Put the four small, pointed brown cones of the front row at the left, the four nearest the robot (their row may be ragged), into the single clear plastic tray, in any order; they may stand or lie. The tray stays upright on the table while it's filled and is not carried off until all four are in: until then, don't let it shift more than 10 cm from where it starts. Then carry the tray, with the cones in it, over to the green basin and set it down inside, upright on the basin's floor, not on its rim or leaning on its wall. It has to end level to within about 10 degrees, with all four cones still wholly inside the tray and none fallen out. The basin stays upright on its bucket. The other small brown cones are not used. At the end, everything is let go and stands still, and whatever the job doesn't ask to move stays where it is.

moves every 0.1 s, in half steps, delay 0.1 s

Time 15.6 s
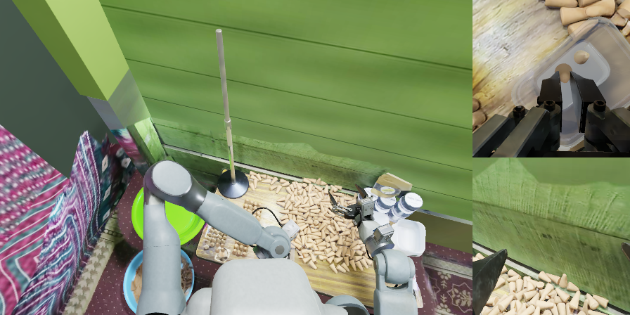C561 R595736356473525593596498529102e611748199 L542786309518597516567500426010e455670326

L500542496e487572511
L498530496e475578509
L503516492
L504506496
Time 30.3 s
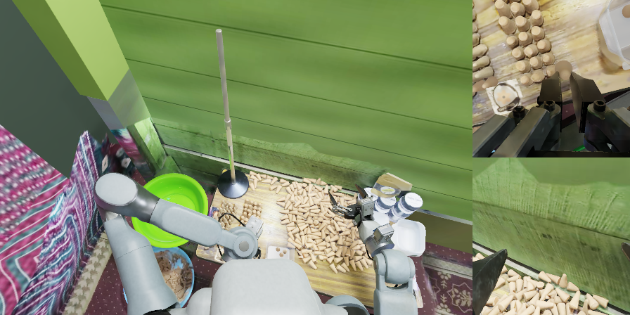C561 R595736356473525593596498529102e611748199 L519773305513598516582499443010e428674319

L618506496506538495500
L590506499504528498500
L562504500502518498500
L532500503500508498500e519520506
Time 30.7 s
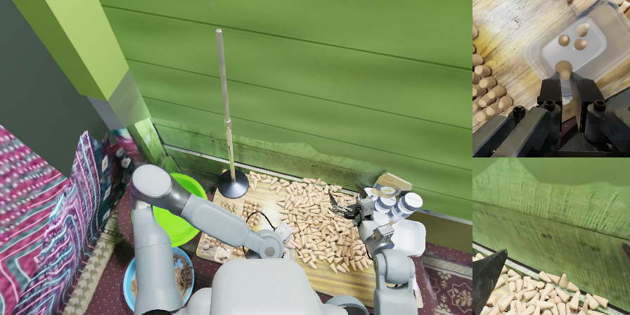C561 R595736356473525593596498529102e611748199 L537774304518597516567500426010e444675325

L510498501e502518504
L504498502
hold
hold
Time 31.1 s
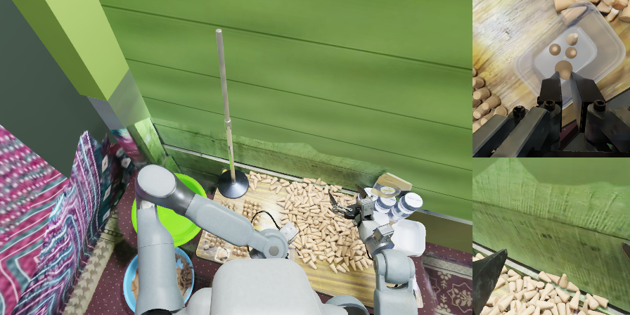C561 R595736356473525593596498529102e611748199 L539774304518597515567499426010e446678326

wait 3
L500514500
L502528500
L500552498
L500568496e505562506
L495568494e504562504
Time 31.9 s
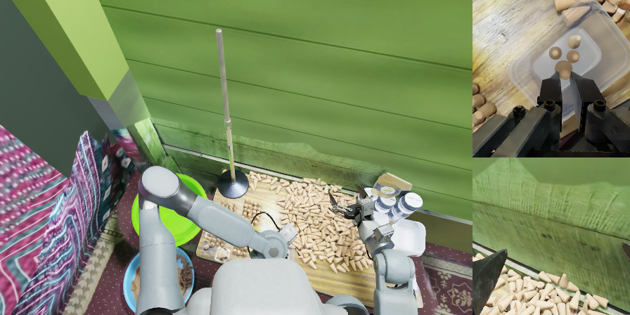C561 R595736356473525593596498529102e611748199 L539783305519597516567499425010e447683327

L497562494
L500544498
L498530496
L500514498
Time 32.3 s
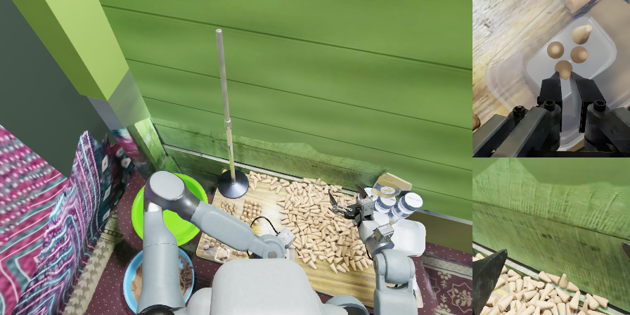C561 R595736356473525593596498529102e611748199 L539792304518597515567499426010e448691327

L500508498
L502504500500500500512
L502502500500500500512
L502502500500500500509
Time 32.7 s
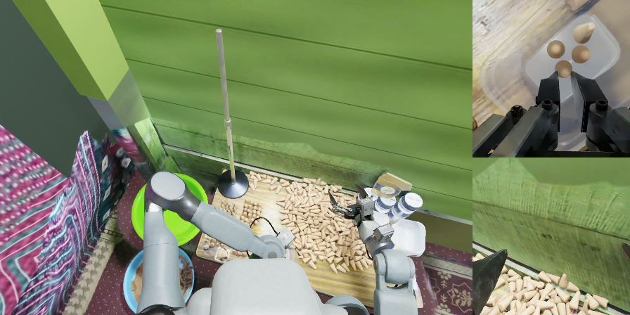C561 R595736356473525593596498529102e611748199 L539792304518597515567499426019e448691327

hold
hold
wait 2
L500482500
L500466500
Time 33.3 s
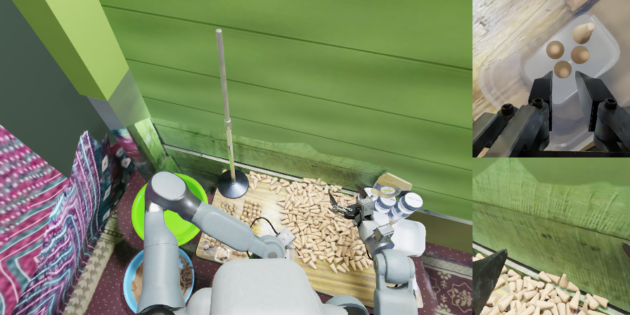C561 R595736356473525593596498529102e611748199 L539792304517597514567499426021e448690327

L502438502502504498505
L502422502502508498505
L512432503503528494533
L522450504505546487531
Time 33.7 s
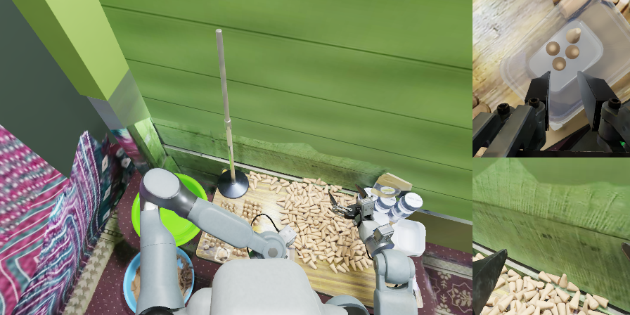C561 R595736356473525593596498529102e611748199 L540780304521597513559498419034e444685326

L516472502505550487540
L512486501505550489528
L510496495503552490538e475448488
L510500495503552488527e493406487
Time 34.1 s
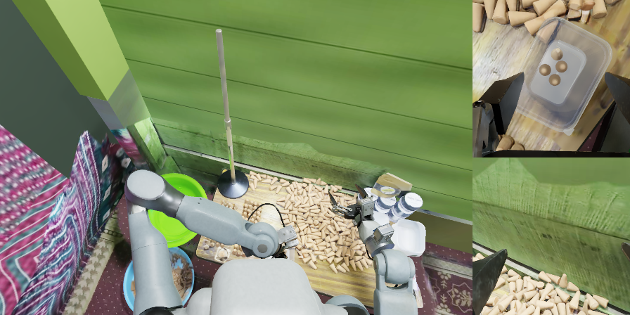C561 R595736356473525593596498529102e611748199 L545776303535594504523496403082e437681324

L495506511507548493519
L491514511505544493507
L495512507501532494500e499462492
L494510503500520498500e517442492
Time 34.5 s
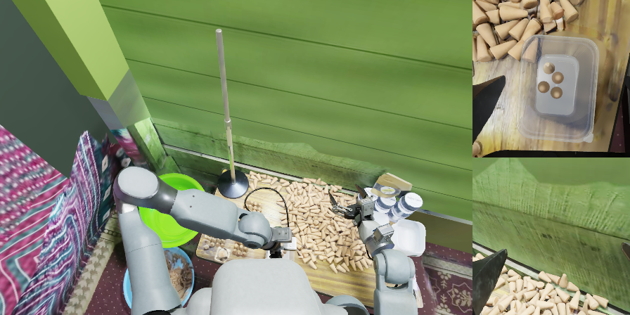C561 R595736356473525593596498529102e611748199 L545778304542591494491498400101e435671322

L495504509504510500500
L495502509
hold
hold
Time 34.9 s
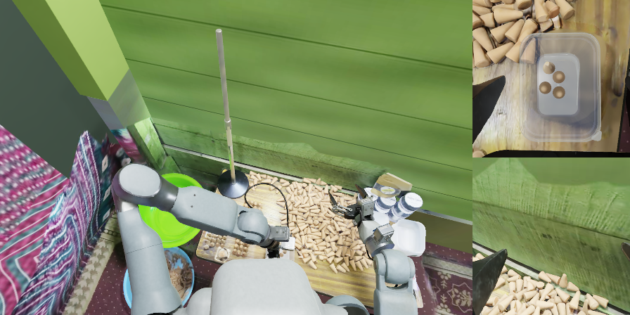C561 R595736356473525593596498529102e611748199 L545778305541591494487499401101e436667321

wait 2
L498518500
L498536498
L496546498e535490509
L500546500e541486508
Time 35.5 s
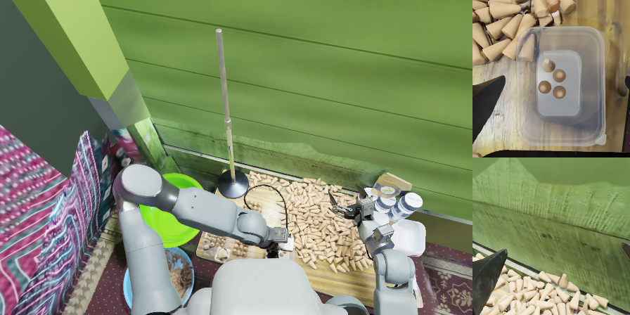C561 R595736356473525593596498529102e611748199 L545784304543590493486499401101e438667322

L495530507500500504488
L496512504500500502488
L500502502500500500473
L500500500500500500479e512484499
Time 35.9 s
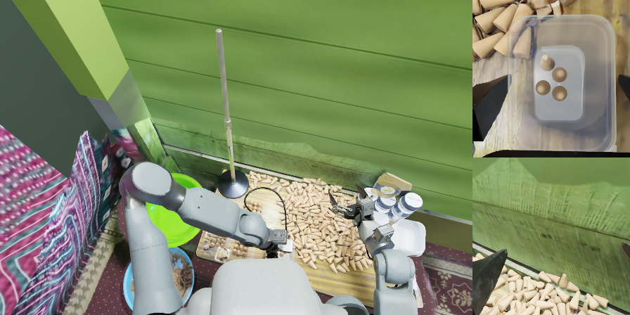C561 R595736356473525593596498529102e611748199 L544787305541591494486499401085e442666323

L500500500500500500487e512484499
L498500502500500502495
L500500500500500500495
L500500500500500500495
